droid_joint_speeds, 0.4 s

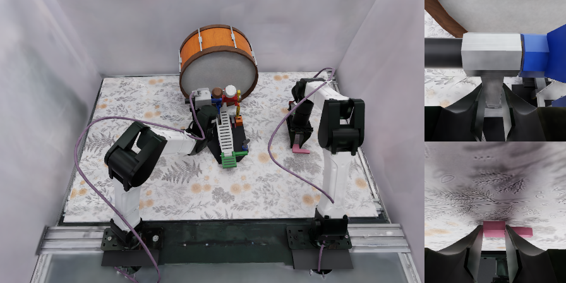R joints 0 135 105 -75 -2 4, 355 -297 14, -25 2 -97, -8 -100 0, 27. L joints -38 116 62 32 -41 -16, 466 80 89, 95 10 -29, 10 -99 0, 19. Camera -126 23 853, 51 2 -86, 0 -100 -2

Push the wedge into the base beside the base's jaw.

[0.01, 0.02, 0.03, -0.03, 0.00, 0.01, 1.00, 0.00, 0.00, 0.01, 0.00, 0.00, 0.00, 1.00]
